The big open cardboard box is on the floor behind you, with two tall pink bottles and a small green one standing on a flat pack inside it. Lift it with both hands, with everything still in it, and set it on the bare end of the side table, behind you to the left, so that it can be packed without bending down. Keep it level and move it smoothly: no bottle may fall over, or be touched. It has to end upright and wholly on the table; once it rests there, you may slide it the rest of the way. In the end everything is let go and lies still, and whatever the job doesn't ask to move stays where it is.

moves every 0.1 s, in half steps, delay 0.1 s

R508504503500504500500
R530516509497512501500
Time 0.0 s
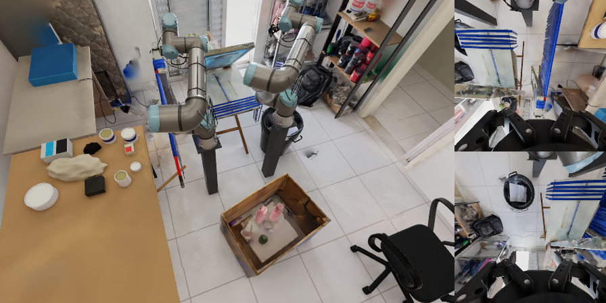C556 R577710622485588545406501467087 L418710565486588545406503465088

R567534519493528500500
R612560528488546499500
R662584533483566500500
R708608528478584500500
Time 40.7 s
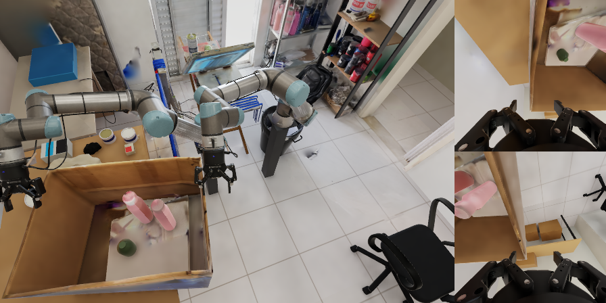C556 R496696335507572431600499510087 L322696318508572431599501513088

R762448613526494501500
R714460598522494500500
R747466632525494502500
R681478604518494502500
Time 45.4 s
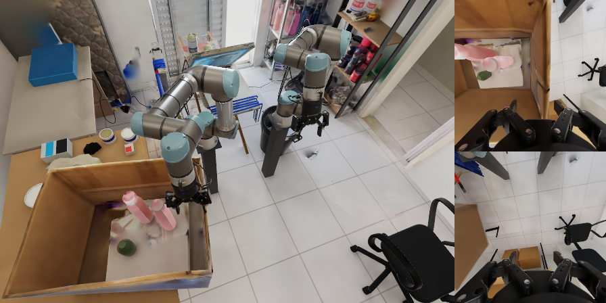C556 R582695395508591458598500519087 L470704323504597477600498508088

L555506540504500505500
L529504522
L514502512
L505500506
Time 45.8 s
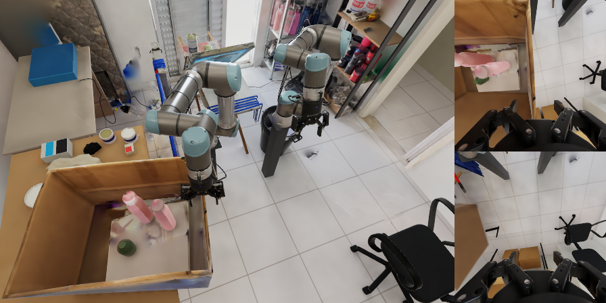C556 R582695395508591458598500519087 L476704328502598479600500508088

L502500504
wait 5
L497500501
L495500504500498500500
L494500505
L493500507500496500500
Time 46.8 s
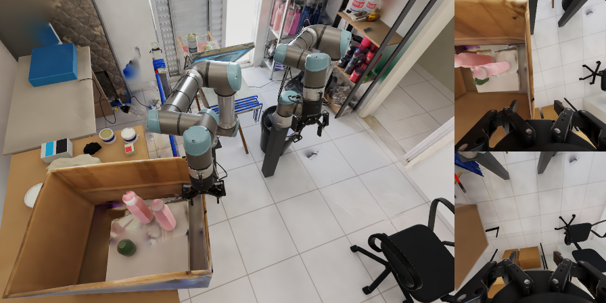C556 R582695395508591458598500519087 L476704329502598479600500509088

L494500508
L494500508500494500500
L494500508
L494500508
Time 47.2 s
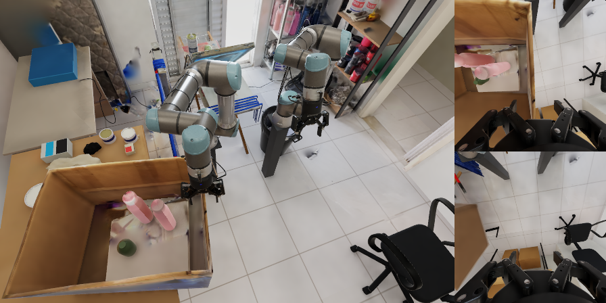C556 R582695395508591458598500519087 L475704329502598479599500510088

L494500508
L495500507500496500500
L495500507
L495500507
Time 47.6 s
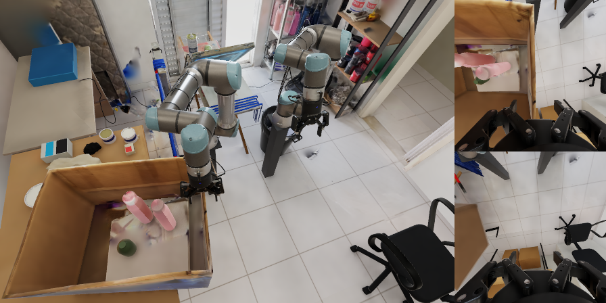C556 R582695395508591458598500519087 L475704330502598479599500512088

L495500507500496500500
L495500507
L495500507
L495500507
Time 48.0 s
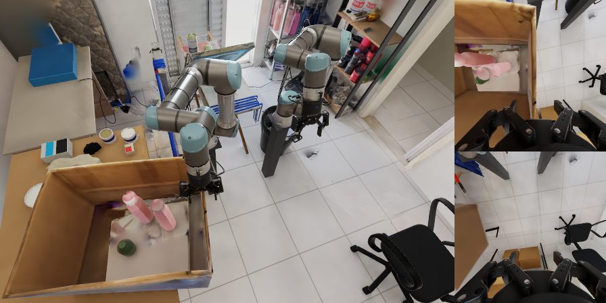C556 R582695395508591458598500519087 L474704331503598479599500513088

L497500505
hold
hold
hold
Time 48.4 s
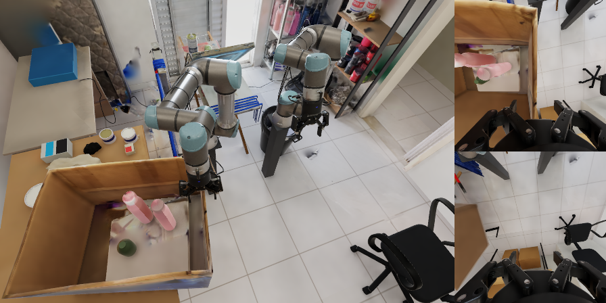C556 R582695395508591458598500519087 L474704332503598479599500514088

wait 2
L500512500500498500482
L500524500500498500482
L500536500500498500482
L500542500
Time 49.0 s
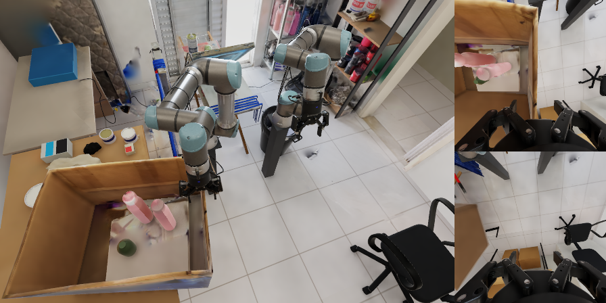C556 R582695395508591458598500519087 L474706332503598479599500514078

L500546500500500500492
L500548500
L500550500
L500542500
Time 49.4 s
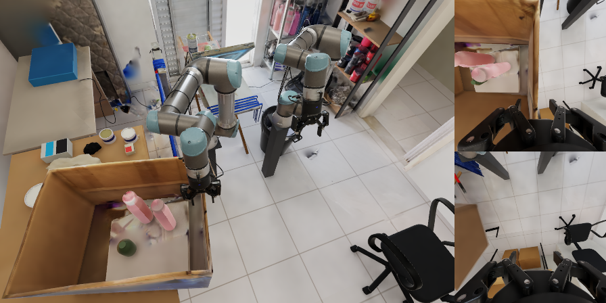C556 R582695395508591458598500519087 L474711332503598479599500514070

L500542500500500500483
L500542500500500500483
L500544500500500500483
L500546500
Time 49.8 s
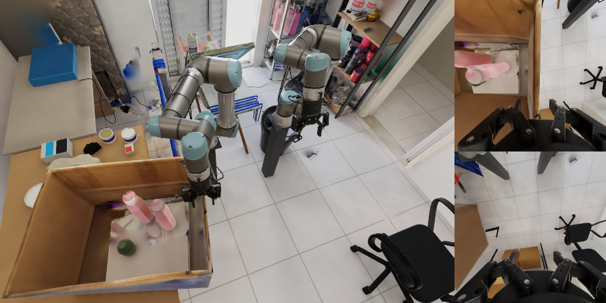C556 R582695395508591458598500519087 L474717332503598479599500514060

L500540500500500500480
L500536500500500500488
L500526500500500500460
L500518500500500500460
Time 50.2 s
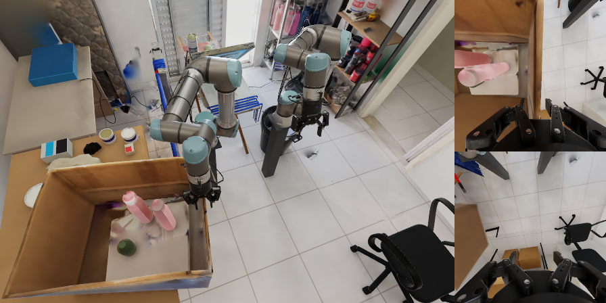C556 R582695395508591458598500519087 L474721332503598479599500514045

L500510500500500500460
L500506500500500500460
L500502500500500500470
L497502501502500501485
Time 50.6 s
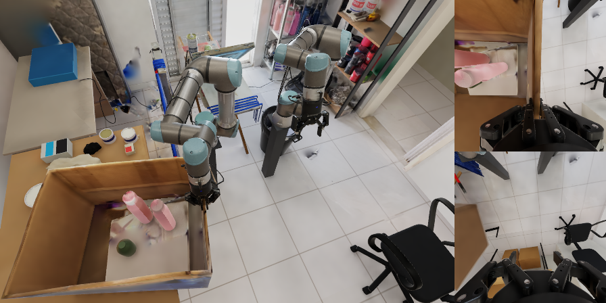C556 R582695395508591458598500519087 L474722332503598479599500515014

L498502499502500501486
L498502499502500501486
L496500499502500501486
L491496499
L481496499
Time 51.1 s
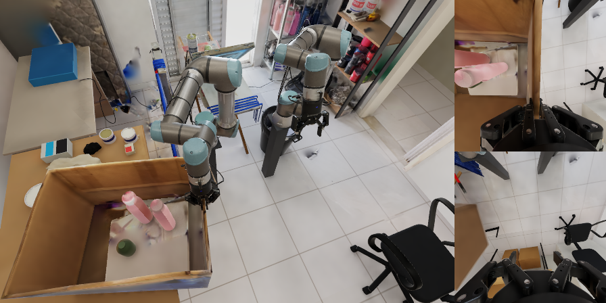C556 R582695395508591458598500519087 L474722332503598479599500515014

L472496498500498500490
L463496497
L456496497500496500490
L452494496
